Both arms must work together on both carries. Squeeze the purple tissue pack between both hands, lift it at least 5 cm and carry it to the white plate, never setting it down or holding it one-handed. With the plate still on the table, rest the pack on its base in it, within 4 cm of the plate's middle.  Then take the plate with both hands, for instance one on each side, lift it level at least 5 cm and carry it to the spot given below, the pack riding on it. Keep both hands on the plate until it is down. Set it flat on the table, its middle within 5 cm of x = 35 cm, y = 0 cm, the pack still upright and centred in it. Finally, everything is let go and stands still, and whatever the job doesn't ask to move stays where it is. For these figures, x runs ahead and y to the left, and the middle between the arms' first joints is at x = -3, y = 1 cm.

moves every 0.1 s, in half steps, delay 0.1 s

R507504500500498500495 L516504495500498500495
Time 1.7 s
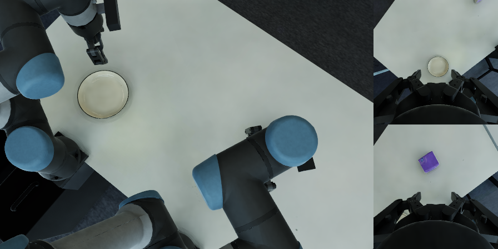C576 R544686272501600501517501402085 L448685349503600502517501401085

R513510500501498502495 L530510490497498500495
R529522498504494502484 L564522479496494498484
R542534499505492504484 L594534469493492498484
R559550498509486506473 L632550456489486496473
R573564497513482508474 L661566444485482496474
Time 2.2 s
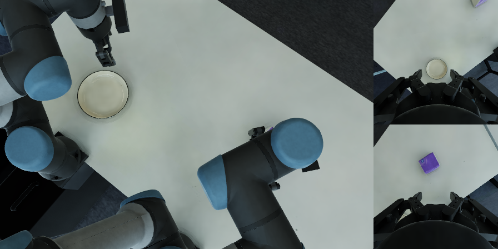C576 R548688272501600503520502402070 L457687346504600500519499402070

R582578496517478510469 L680580437481478494470
R588586494518476511470 L692590433478476494470
R591594494521474512469 L695598430477474492469
R592598493521472512471 L697602432477472492471
R592602493521470512469 L697604432476470491469
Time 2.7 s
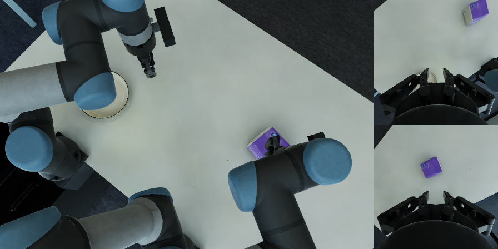C576 R561700272495599511531512406039 L484699338508599491531489406039

R590604493522468513472 L697606432474470492472
R590608493524468512473 L695608430474468492474
R588608494524468512475 L694610432473468490476
R585612493524468512488 L694612432473468490488
R582612496524468512490 L692614433473468490490
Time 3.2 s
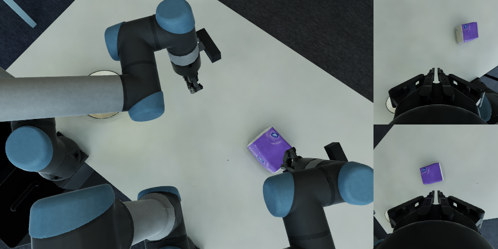C576 R575715271486597522545525415002 L514714328516597480545475414001

R579614498522468513500 L691616431474470492500
R577614499522470513500 L690616430474470492500
R570606503521472512500 L678610431477474492500
R564600505520476510499 L666604435480476493499
R550586507516482508499 L641590441484482495499
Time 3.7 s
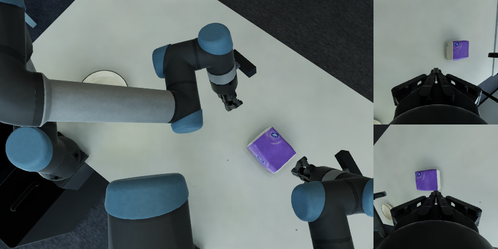C576 R587731271476593529556538426001 L542731318524592471556462426001

R542574509509488506499 L619578448490488497499
R529556508505492504499 L589558458494492499499
R520540507 L566544468
R511526504 L540530477
R505516504 L524518485
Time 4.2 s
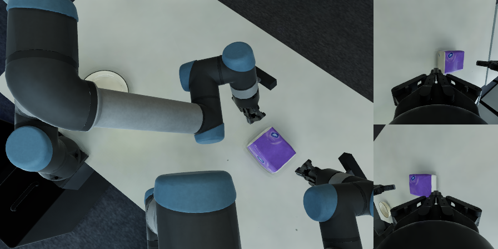C576 R592740272473591532559542431001 L557740312527591468559458431001

R501510502 L511512492
R500506503 L504508495
R498504501 L502506496
L500506497
L500504497
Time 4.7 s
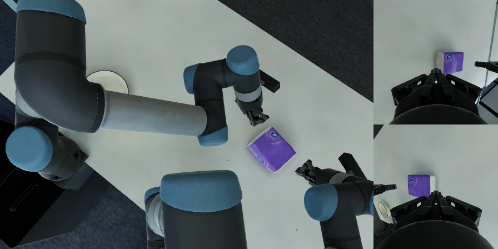C576 R592741272473591532559542431001 L559741311527591468559458431001

hold
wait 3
R498514504 L506514501
R497530510500502500499 L510530500500502500499
R492550516 L515550494
R487568520 L519566488
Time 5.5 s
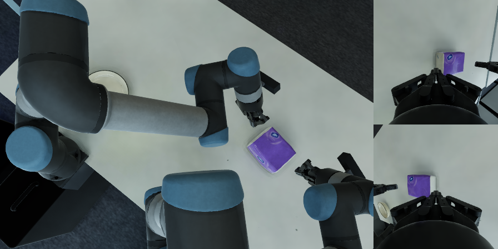C576 R592743273473591532559542431001 L560744311527591468559458431001

R482572523 L521572482
R479572526 L522570476
R479558526 L522556476
R480542523 L522542476
R483526520 L519526478
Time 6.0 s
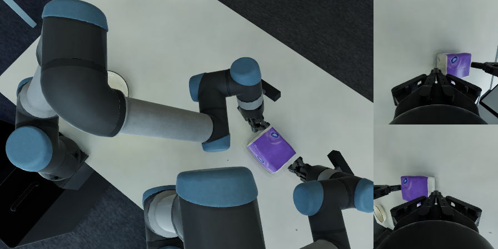C576 R590753276473591532559542431001 L563753308527591468559458431001

R485514516 L516514481
R488508514 L512506486
R490504513 L510502487
R490502510 L508500491
R492502509 L507500492
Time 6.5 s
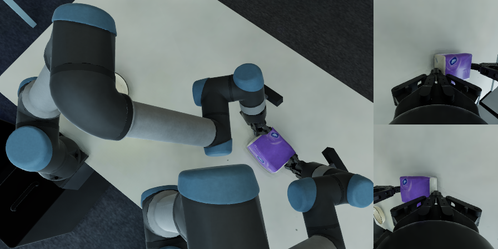C576 R588755279473591532559542431001 L565755306527591468559458431001

R493500508 L505498494
R494498505 L505496494
R494488505 L505484494
R492476503 L504474492
R492450503 L504446492
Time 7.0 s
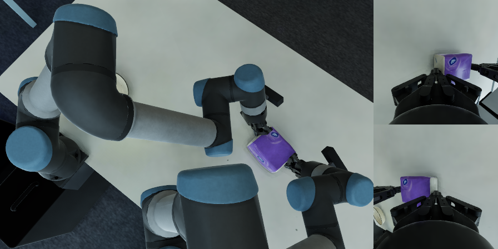C576 R588754279473591532559542431001 L565755306526591469559459431001

R495424504 L504418492
R495406504 L505398494
R495396504 L505386494
R495408504 L505396494
R495422504 L505410494
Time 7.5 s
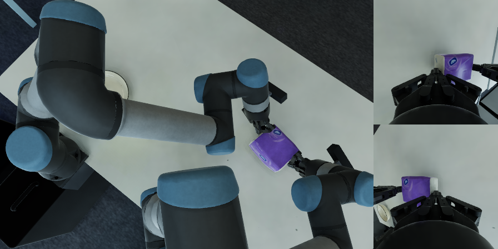C576 R588743279473591532559542431001 L565744306526591469560459431001

R495446504 L505434494
R495466504 L505452494
R495480504 L505468494
R495488504 L505476494
R495492504 L505480494
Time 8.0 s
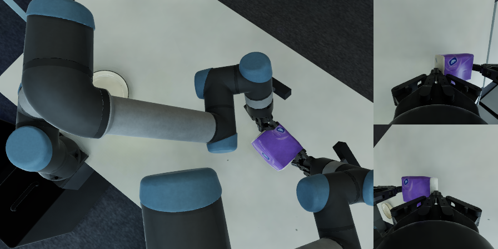C576 R588737279473591532559542431001 L565738306526591469560460431001

R495494504 L505482494
R495496504 L505484494
R495496504 L505484494
R495496504 L505484494
R495496504 L505484494
R495496504 L505484494
R495496504 L505484494
R495498504 L505484494
R495498504 L505484494
R495498504 L505484494
R482496506 L490484500
R468496511 L475484504
R437496523 L442484516
R407496533 L415484527
R369496546 L377484540
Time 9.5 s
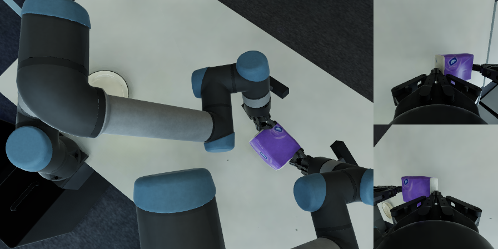C576 R583736280473591532559542431001 L561738307526591469560460431001

R342496556 L349486549
R320498563 L326486556
R308498567 L315488560
R302498569 L309488562
R299498569 L307490563
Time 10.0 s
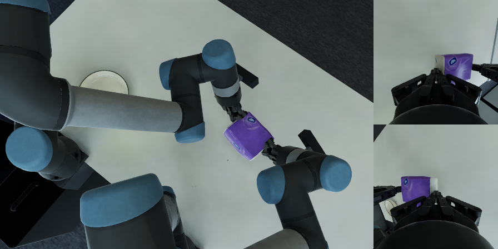C576 R559736289473591532559541430001 L536737316526591469560460431001

R299500569 L306490561
R298500567 L306492561
R298500567 L306492561
R298500567 L304494562
R298502567 L303494561
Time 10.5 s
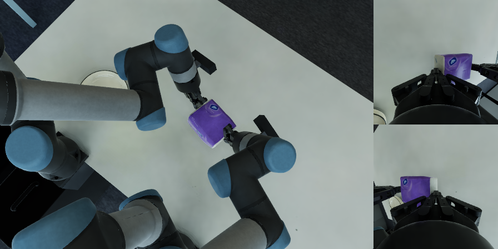C576 R530736299473591532559541430001 L507737326526591469559459431001

R295502567 L303496561
R297502566 L303498561
R297504566 L305500560
R297504566 L305502560
R297506566 L305504560
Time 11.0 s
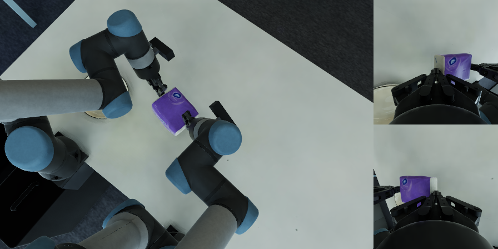C576 R500737309473591532559541430001 L478737336526591469559459430001

R297508566 L305504560
R298510567 L305506560
R299510566 L305508560
R301512568 L303510558
R313512564 L315512554
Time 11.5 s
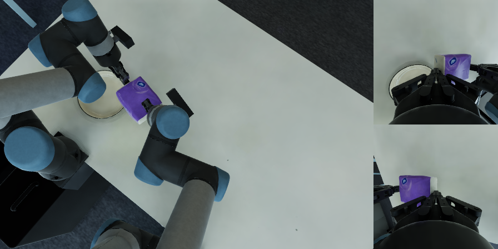C576 R471738319473591531559541430001 L448738346526591469559459430001

R323512561 L327514550
R350512553 L351514542
R372510546 L375512537
R402508536 L405510527
R428504527 L430506520
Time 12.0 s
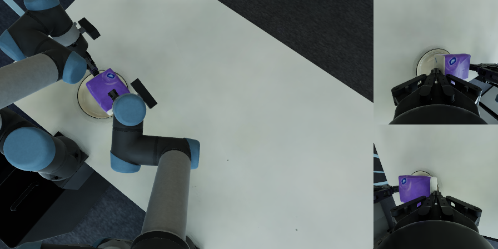C576 R448741327473591531559541430001 L425740354526591468559459430001

R453500520 L456504511
R471498514 L475502506
R486496511 L487500502
R492496509 L494500499
R496494508
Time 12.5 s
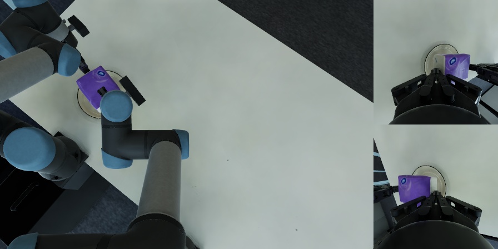C576 R442742328473591531559541430001 L420741355526591468559459430001

R498494507
R498494507
R498494507
R498494507
R498494507
R498494507
R498494507
R498494507
R498492507
R500502510 L503508500
R502512513 L505518504
R504530515 L506536505
R505546516 L505552504
R504550512 L504556502
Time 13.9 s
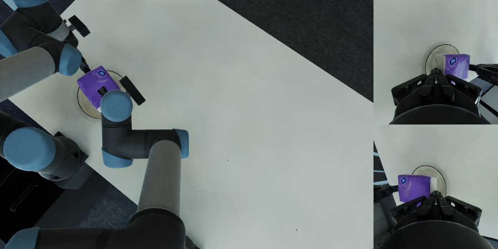C576 R442745329473591531559541430001 L420744357526591469559459430001

R503550510 L503556498
R502540506 L502546496
R501532504 L501538494
R502522503 L498528494
R502516503 L498522494
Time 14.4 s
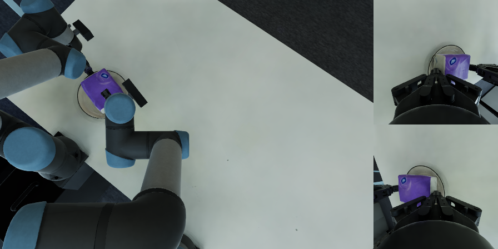C576 R442751330473591531559541430001 L420751357527591469559459430001

R503510500 L498514497
R506506498 L494510499
R510498493 L491500504
R513492490 L488492507
R516480481 L480482513
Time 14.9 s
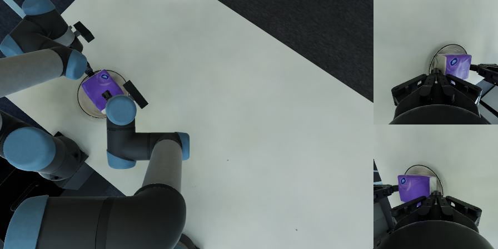C576 R443753329473591532559542431001 L420752357527591468559459430001

R518472474 L473474518
R519476468501502502514 L469478518499500498514
R518484467 L467486520
R514494472500500500517 L472494516499500498517
R512502479500500500517 L478502511500500500517
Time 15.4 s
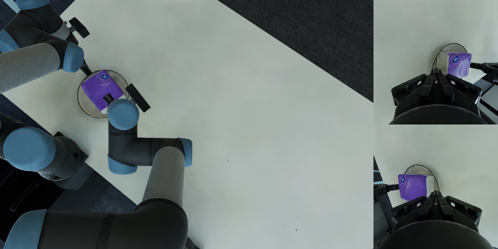C576 R445750325473591532558542431013 L416750360527591467558458431013

R508504487500500500505 L485504506
R507502492 L490504503
R506500498 L494502502
R504498499 L496500501
R504498502
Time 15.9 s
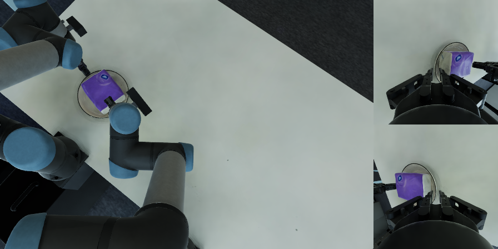C576 R446751323472591531559542431018 L415750361527591467559458431018

R504498502
R502498503
R501498502
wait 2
R496512505 L504512499
R494524512 L508524497
R489536516 L510536493
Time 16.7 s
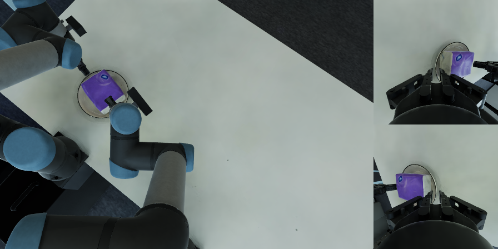C576 R446751324473591532558542431018 L414751361527591468559458431018

R486544518 L513544488
R486542515 L514542485
R488538514 L511538484
R490526510 L508526487
R492516506 L506516491
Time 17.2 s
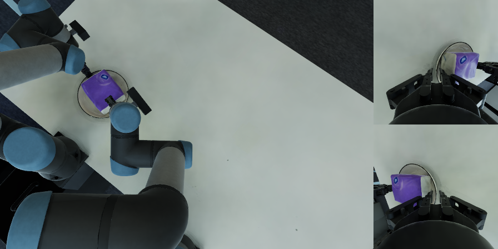C576 R445756326472591532558542431018 L416756360527591468559458430018

R495508504500500500495 L504508492499500498495
R497504502500500500495 L504504492499500498495
R497502502500500500491 L502502493499500498491
R497502502500500500491 L504502495498500501491
R497502500499500498487 L502502496498500501487
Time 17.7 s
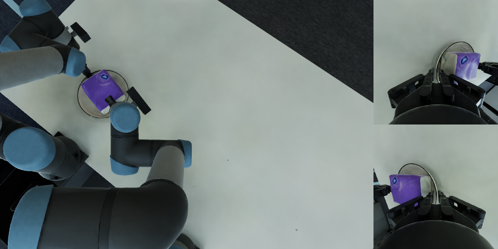C576 R444757326472590533558543431013 L416757359527591468558458431013

R497500500499500498487 L502500496498500501487
R497500500499500498491 L500500497498500501491
R500500500500500500491 L500500497500500500491
R502490496500500500492 L500496497500500500493
R502486496500500500492 L500492497500500500493
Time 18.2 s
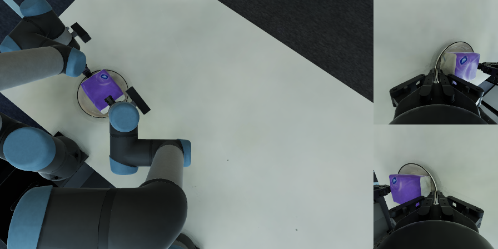C576 R444757326473591532558542431008 L416757359527591468559458431007

R500470497500500500492 L502476499500500500493
R502456499 L500460500
R502434499 L500438500
R501416502 L501418502
R501410502 L501412502
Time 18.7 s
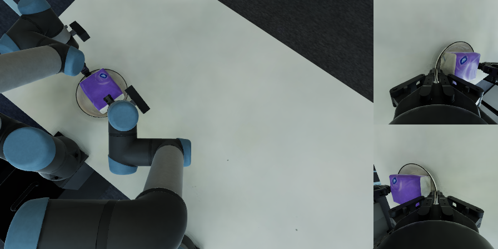C576 R444751326473591532558542430008 L416752358527591467559458431007

R501410502 L502412503
R501424502 L502426503
R501438502 L502440503
R501456502 L502458503
R501470502 L502474503
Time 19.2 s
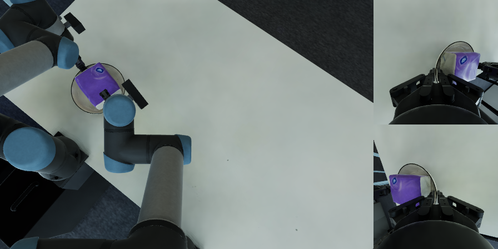C576 R444741326473591532558542430008 L416741358527591467559458431007

R501482502 L502484503
R501488502 L502490503
R501492502 L502494503
R501494502 L502496503
R501494502 L502496503
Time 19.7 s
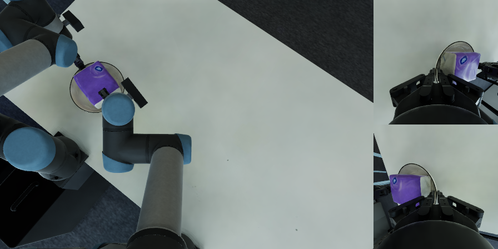C576 R444739326473591532558542430008 L416739358527591468559458431007

R501498502 L501498502
R500498500 L501498502
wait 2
R510502497 L510500497
R522502493 L522500493
R548500484 L548498484
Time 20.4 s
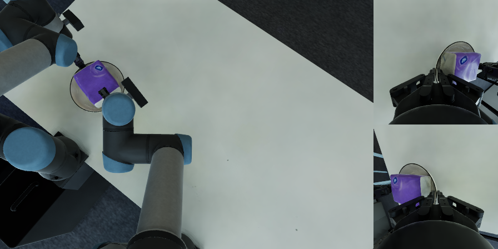C576 R445738326473591533558542431008 L417739359527591468559458431007

R571500474 L572498476
R601500464 L602498466
R625500456 L625500456
R640502450 L641500451
R650504447 L650502447
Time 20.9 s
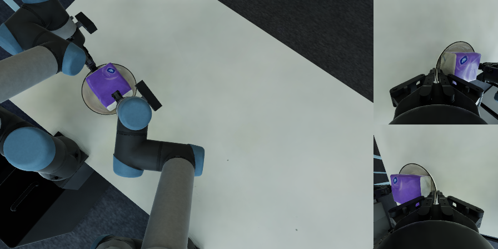C576 R459737322473591533558542431008 L431738355527591468559458431007

R654506445 L654504445
R655508443 L656506445
R655510443 L656510445
R655514443 L656514445
R655520443 L655520443
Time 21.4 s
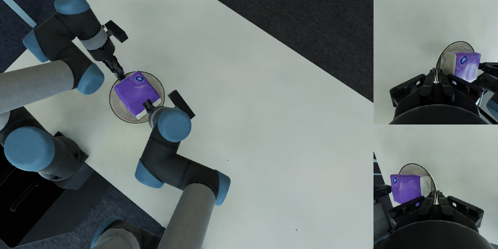C576 R482738315473591533558542431008 L454738347527591468558458431007

R654524445 L656524445
R654534445 L655534446
R649542445 L653542447
R636554451 L640554453
R619564455 L623564457
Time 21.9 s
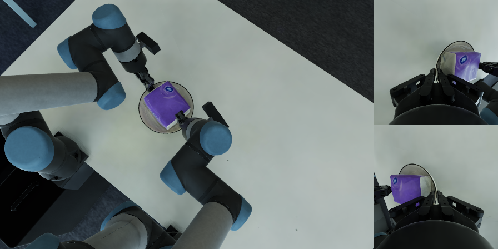C576 R506742307474591533559542431008 L478742340527591468559458431007

R591570464 L595570466
R567572472 L571572474
R541566482 L545566484
R523558488 L528558491
R510546493 L515546496
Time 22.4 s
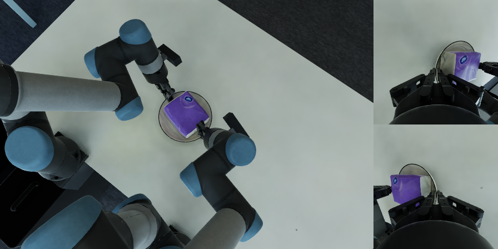C576 R518751303473591533558542431008 L490752335527591468559458431007

R502536496 L506536498
R498526497 L502526499
R496520498 L499520498
R495516496 L499516498
R495512496 L499512498
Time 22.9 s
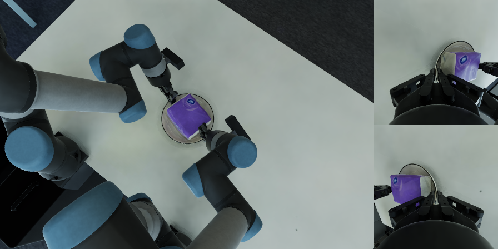C576 R519755303474591533559542431008 L491756335527591468559458431007

R495510496 L496510498
R495508496 L496508498
R493508498 L496508498
R495508496 L497508500
R496504498498500501514 L497504500500500500514
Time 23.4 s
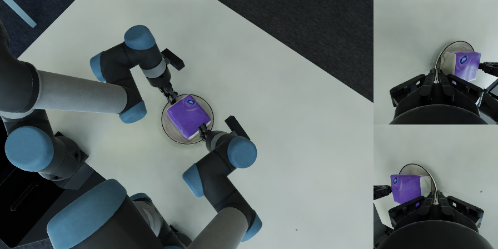C576 R519756303473591533558542431008 L491757335527591468559458431007

R496502498500500500509 L500502500500500500510
R498494497500500500509 L497496502500500500510
R499488496500500500509 L495490504498500501510
R507466490 L490468510
R515446484 L483446518
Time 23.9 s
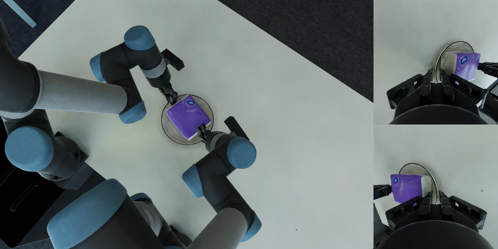C576 R518756302473591533558542431017 L491756335527591468559458431017

R525416474 L477414530500500500504
R532392466 L472392536
R534380465500500500538 L470378540502500499538
R535372464500500500538 L470372540502500499538
R529386468500500500540 L474384535502500499540
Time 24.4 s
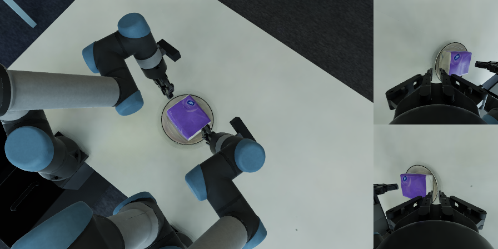C576 R522743298472590532558543431017 L487743339527591467559458431021

R524402475499500498540 L478400527500500500540
R517430482500500497540 L484428519500500500540
R512454489500500497540 L490452513500500500534
R508472494500500497528 L494470509500500500525
R506484495499500498528 L498482507502500499524
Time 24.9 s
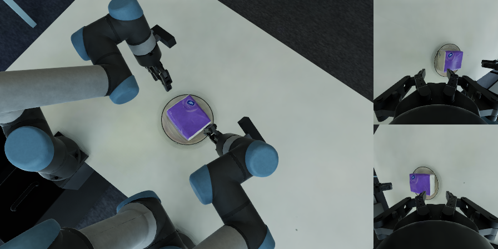C576 R524731295472590533558543431069 L485732342526591467559458431074

R506490498499500498516 L498490504500500497511
R506494498 L500496503
R504494499
R504496499
L500504500
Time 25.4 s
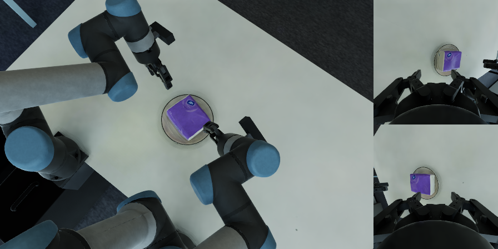C576 R525730295473591532558542431085 L484730343527591468558458430085

L499504498
L499506498
L499506498
L499506498
L499504498
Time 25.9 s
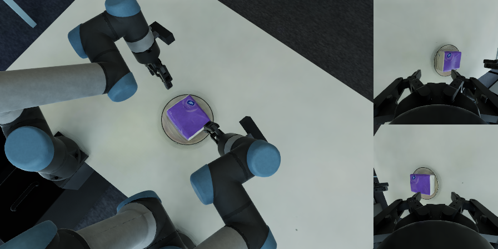C576 R525730295473591532558542430085 L484731343528590468558457430085

hold
hold
hold
hold
hold
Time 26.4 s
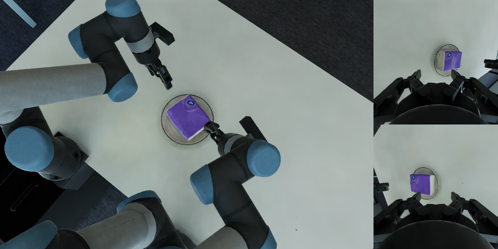C576 R525730295473591532558542430085 L484731343528591468558457431085

hold
hold
hold
hold
hold
